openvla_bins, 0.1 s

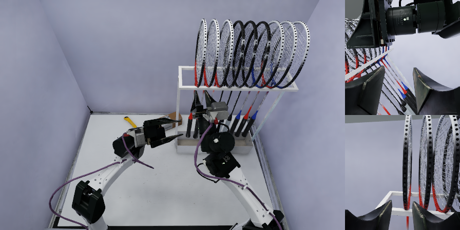R 98 -77 697, -9 -99 10, 99 -8 9, 29. L 18 47 722, 82 -17 -55, 19 98 -2, 44. Camera 1129, 2 -62 -78

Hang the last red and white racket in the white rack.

128 128 128 128 128 128 79 128 128 128 128 128 128 117
